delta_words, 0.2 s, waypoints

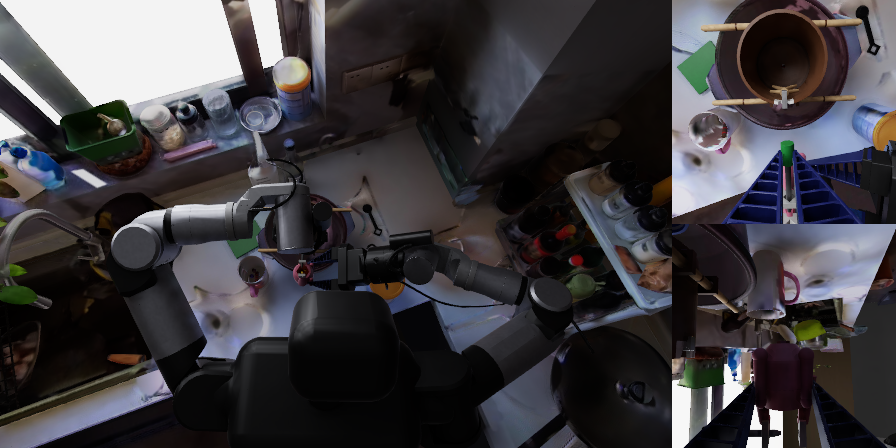R -45 1029 240, -87 49 1, 0 0 -100, 49. L -67 976 306, 0 98 19, 100 0 0, 11. Camera 1263, 1 94 34, 100 -2 0

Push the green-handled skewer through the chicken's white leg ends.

R right 0 close 27 L right 1 near 7 tipaway 0 close 11
